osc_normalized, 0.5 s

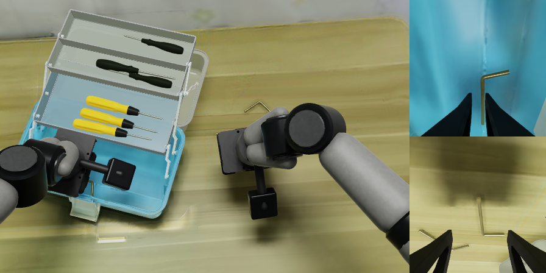R 493 -74 52, 27 4 -96, -12 99 0, 56. L 475 218 25, 8 -1 -100, -95 29 -8, 14. Camera 183 11 879, 38 -2 -92, -4 -100 0

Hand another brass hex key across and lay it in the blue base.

[-0.002, 0.000, 0.002, 0.000, 0.000, 0.000, -0.26, 0.000, 0.000, 0.000, 0.000, 0.000, 0.000, 0.69]
